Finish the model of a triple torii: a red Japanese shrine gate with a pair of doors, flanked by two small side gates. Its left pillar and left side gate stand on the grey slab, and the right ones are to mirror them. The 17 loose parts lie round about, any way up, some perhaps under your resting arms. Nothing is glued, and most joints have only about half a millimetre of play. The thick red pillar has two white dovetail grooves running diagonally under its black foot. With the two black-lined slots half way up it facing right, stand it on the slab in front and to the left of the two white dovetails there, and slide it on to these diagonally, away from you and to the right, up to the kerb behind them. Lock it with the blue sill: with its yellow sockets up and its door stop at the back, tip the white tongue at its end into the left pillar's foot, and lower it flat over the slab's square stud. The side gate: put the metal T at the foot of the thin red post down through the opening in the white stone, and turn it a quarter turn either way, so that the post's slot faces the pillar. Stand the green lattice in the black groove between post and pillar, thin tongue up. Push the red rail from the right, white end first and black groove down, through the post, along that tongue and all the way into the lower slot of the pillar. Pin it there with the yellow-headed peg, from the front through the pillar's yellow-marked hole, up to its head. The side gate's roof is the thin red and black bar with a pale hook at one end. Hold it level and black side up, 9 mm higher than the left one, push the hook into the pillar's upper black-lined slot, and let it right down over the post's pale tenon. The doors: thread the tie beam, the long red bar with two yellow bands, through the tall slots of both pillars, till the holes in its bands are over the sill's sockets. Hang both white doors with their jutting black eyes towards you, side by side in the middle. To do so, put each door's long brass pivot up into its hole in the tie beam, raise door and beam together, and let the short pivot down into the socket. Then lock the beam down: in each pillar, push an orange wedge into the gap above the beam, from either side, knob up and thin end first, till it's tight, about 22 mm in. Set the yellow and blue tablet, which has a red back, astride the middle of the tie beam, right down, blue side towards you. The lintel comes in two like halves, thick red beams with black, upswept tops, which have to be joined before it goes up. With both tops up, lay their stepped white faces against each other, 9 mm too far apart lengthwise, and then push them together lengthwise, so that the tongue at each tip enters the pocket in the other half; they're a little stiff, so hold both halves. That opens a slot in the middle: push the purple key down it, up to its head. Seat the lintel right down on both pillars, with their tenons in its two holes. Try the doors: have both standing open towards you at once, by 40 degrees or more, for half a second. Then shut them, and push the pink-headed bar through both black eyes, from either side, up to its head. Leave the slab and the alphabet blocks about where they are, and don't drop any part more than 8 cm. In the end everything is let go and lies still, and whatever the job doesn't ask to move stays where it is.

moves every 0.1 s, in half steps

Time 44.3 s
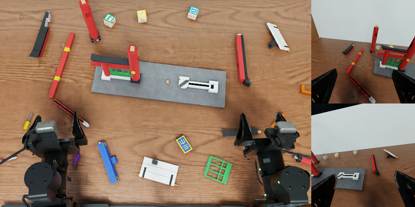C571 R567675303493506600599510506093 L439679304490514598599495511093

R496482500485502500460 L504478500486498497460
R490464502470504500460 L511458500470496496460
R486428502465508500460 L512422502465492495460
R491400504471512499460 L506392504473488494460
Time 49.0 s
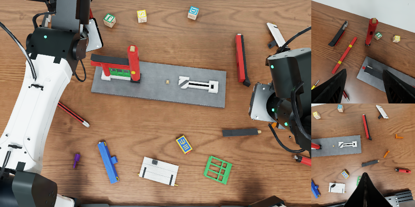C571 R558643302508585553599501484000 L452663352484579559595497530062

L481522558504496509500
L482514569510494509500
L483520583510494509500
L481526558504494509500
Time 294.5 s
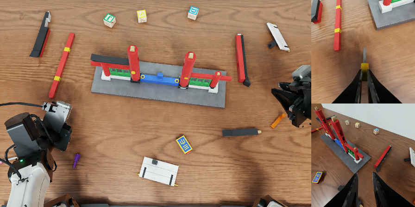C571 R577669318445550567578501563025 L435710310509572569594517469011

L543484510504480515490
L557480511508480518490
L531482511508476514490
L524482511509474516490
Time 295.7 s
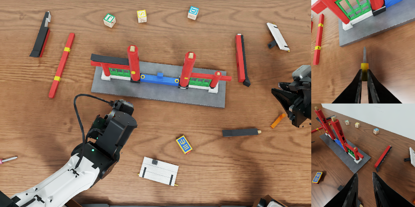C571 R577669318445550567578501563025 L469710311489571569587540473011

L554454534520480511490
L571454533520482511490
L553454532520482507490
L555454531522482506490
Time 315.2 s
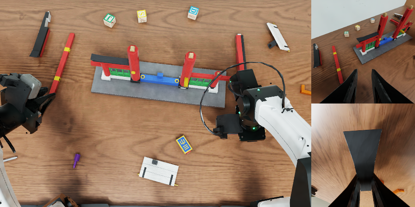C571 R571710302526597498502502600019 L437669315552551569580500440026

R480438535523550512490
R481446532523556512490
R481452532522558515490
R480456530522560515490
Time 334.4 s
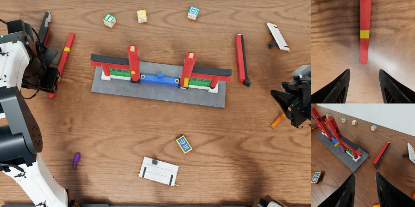C571 R578670318449553568580501560034 L419711334497600499598502481050

R491494499508488503500
R493498499504492505500
R494498496502494506500
R494500496502496506500
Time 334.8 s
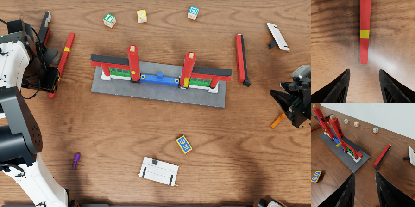C571 R577670318446551567578500562034 L419711334497600499598502481050

hold
hold
hold
R500504500
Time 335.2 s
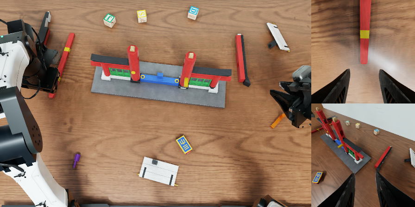C571 R576669318445549567577500563034 L419711334497600499598502481050

R500504500
R502506499
R502506499
R500506500 L500514500
R499506498 L500528500
R499506498 L501540497
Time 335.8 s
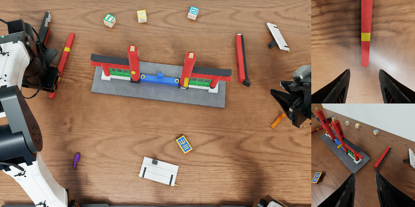C571 R577669318445549568577499563034 L418712335497600501598503481050

R499506498 L502544490
R499506498 L506544482
R499506498 L505536481
R499504498 L505532481
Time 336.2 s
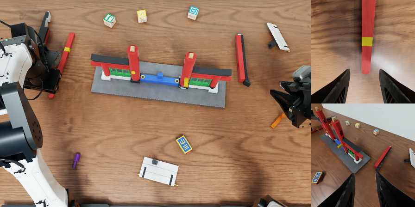C571 R577669318445549568577500563034 L418717336497600501598503481050

L504530483
L504532483
L503528481
L505528481
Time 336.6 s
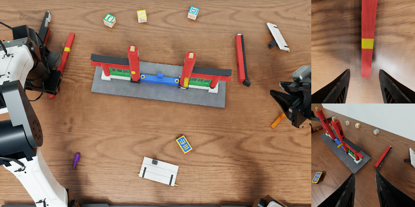C571 R577669318445549567577500563034 L418719336497600501598503481050

L506528482
L506524482
L505520481
L504516483
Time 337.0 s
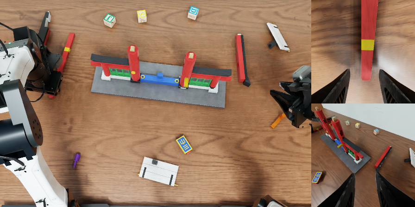C571 R577669318445549567577500563034 L418720336497600501598503481050

L504516483
L504516483
L504512485
L503506492
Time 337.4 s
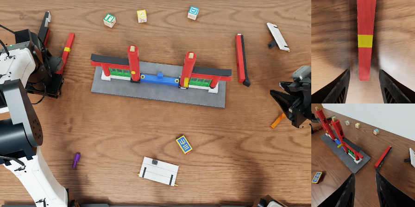C571 R577669318445549567578500563034 L419722334498600499598502481050

hold
hold
hold
L500500500501500502460
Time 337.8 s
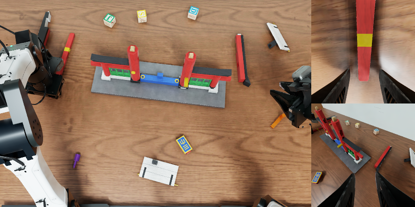C571 R577669318445549567578500563034 L419722334498600499598502481039

L500500500501500502460
L500498500501500502478
L500498500500500500492
L500498500500500500492
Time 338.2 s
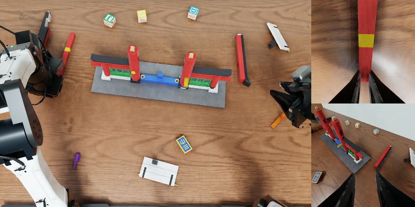C571 R577670318445549567578500563034 L419723334498600499598502481015

L500498500500500500492
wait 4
L500482500
L502464499
L501434506509506505490
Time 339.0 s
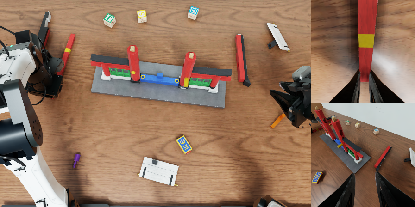C571 R577670318445549567578500563034 L419722332498600497598501481015

L498408516518512512490
L494402531535522520490
L492408538543528525490
L493426529540532528490
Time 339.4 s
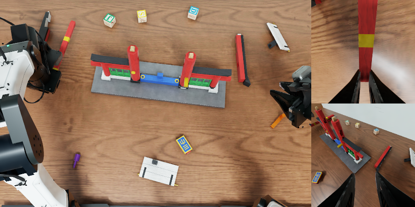C571 R577670318445549567578500563034 L419710336490599513595514473015

L495440519534534529490
L496446517531534528490
L494442518534534529490
L493440520534534529490
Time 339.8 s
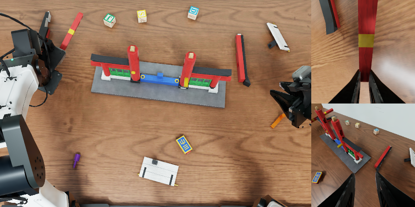C571 R577670318445549567578500563034 L419705340480592534587532463015

L494440518535534531490
L496444517534534529490
L497446514534534529490
L498448516532534530490
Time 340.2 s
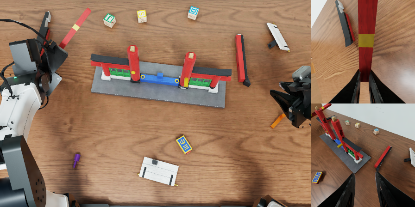C571 R577670318445549567578500563034 L418698343475580555574552458015

L498450516532534530490
L500452515532534530490
L504454515533536527490
L504456515533536527490
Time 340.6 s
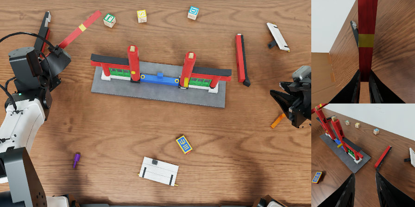C571 R577670318445549567578500563034 L418693347474563573558571460015

L502458514533536527490
L504460514531536528490
L506460513531538528490
L508462514531538528490
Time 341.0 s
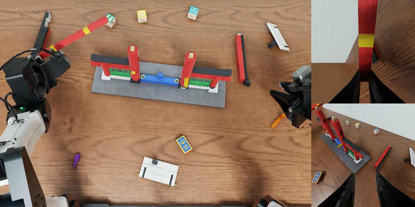C571 R577670318445549567578500563034 L417688350478543587540586468015

L508472514531538526490
L510486513525536524490
L511502511520534522490
L513502510518532521490
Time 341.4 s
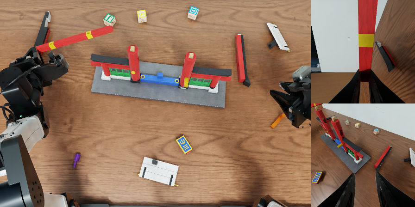C571 R577670318445549567578500563034 L417683353487524596524595479015

L513498510519530520490
L512498508519528518490
L511502506516526517490
L511504504513524514490
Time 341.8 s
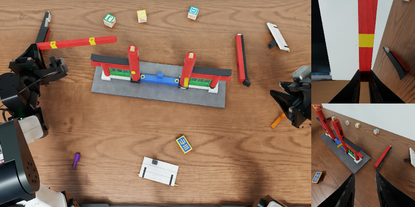C571 R577670318445549567578500563034 L418682355497512599512599489015

L509502505513522514490
L511502504512522512490
L511500504512520512490
L517500504511518511490
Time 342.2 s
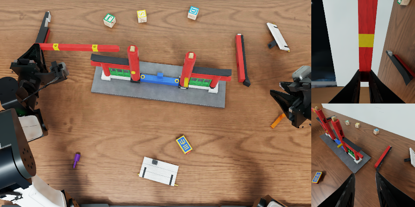C571 R577670318445549567578500563034 L419682355505505600505600495015

L519500503510514509490
L519502503508512508490
L516504502504510505490
L515506500503508503490
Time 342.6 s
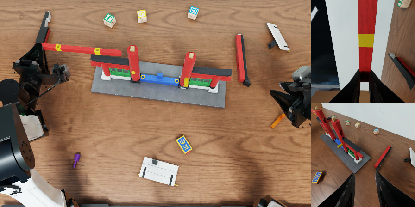C571 R577670318445549567578500563034 L420682356508501600502600499015

L517508499503506503490
L522514499503506501490
L519514498
L511510500
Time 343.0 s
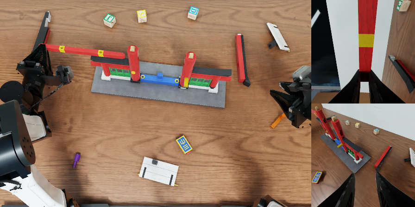C571 R577670318445549567578500563034 L423684355510500599501600500015

L504504500
L504502500
L504502500
L504502500
L502502499
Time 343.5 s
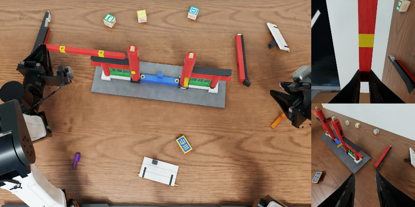C571 R577670318445549567578500563034 L423684355510500599501600500015

L502502499
hold
hold
hold
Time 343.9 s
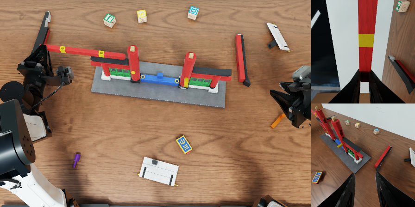C571 R577670318445549567578500563034 L423684355511499599501600500015

hold
hold
hold
hold
L504500498500498500508
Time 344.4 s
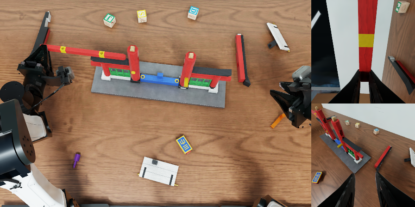C571 R577670318445549567578500563034 L423684355511499599501600500016

L506500499
L511500500
L511496500
L508496499
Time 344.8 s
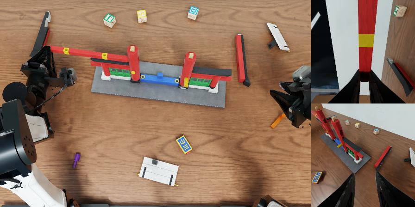C571 R577670318445549567578500563034 L425685355512500599501600500016

L508494499
L511492500
L513492501
L512490502
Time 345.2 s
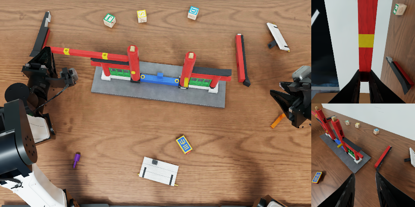C571 R577670318445549567578500563034 L425685355510500600501600499016

L512490502
L512490502
L512490502
L512490502
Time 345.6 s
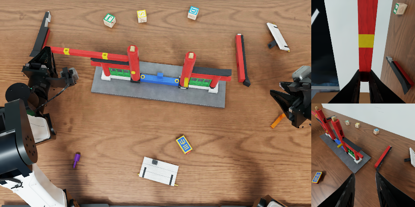C571 R577670318445549567578500563034 L425685355509500600501600499016

L511490500
L511490500
L511490500
L511490500
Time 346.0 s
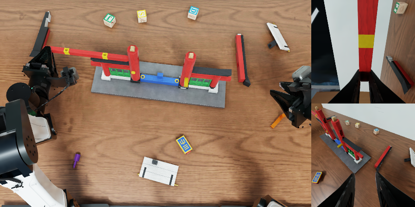C571 R577670318445549567578500563034 L425685355508500600501600499016

L511490500
L511490500
L511492500
L509494501
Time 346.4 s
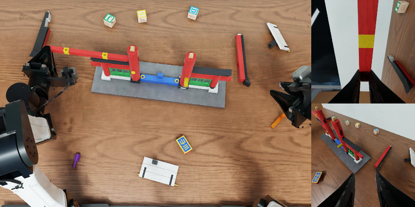C571 R577670318445549567578500563034 L425684355508500600500600500016

L509498501
L509498501
L509498501
L509498501
L509498501
L509498501
L509498501
L509498501
L509498501
L509498501
L502498499
L496498500499502498500
L489498500
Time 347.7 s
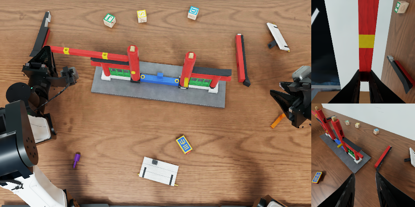C571 R577670318445549567578500563034 L425685355508500600500600500016

L487496501500500500500
L487496501
L487494501
L487494501
L487494501
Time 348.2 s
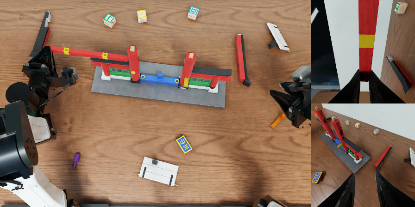C571 R577670318445549567578500563034 L425685355508501600501600499016

L487494501
L487496501
L488496503
L488496503
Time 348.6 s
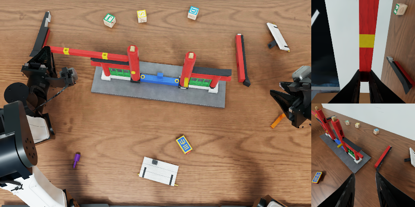C571 R577670318445549567578500563034 L425684355510500599501600499016

L488496503
L488498503
L488500503
L487500501500494500500
L487500501500494500500
L489500500500494500500
L489500500
L489500500
L489500500
L492500501
L492500501
L492500501
L492500501
L494500501
L496502500
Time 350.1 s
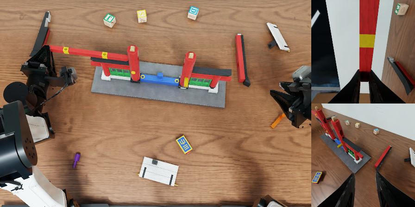C571 R577670318445549567578500563034 L425684355510500599501600500016

L496502502
hold
hold
hold
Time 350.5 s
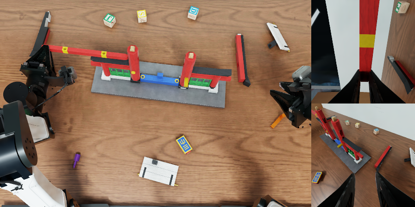C571 R577670318445549567578500563034 L425684355509500600501600500016

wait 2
L506502499
L511500500499504498500
L513500499
L514500498
L516500497
L516500497
L512500497
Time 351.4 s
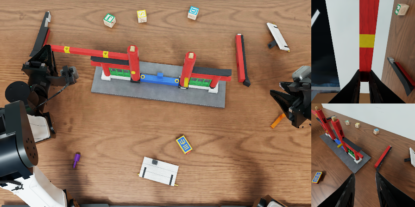C571 R577670318445549567578500563034 L426684355510500600501600500016

L509500496
L505500496
L507500495
L507500495
L507500495
L505500496
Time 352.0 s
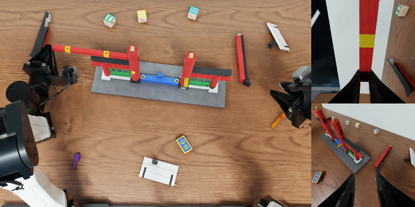C571 R577670318445549567578500563034 L427684355510500599501600500016

L504502494
L502504495
L502506495
L503506497
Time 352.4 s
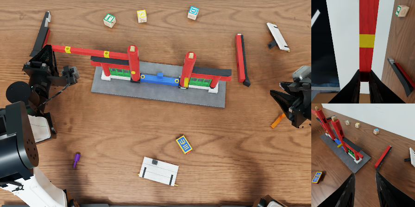C571 R577670318445549567578500563034 L427684355510500599502600500016

L501504497
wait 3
L506500499
L509500501
L519500498
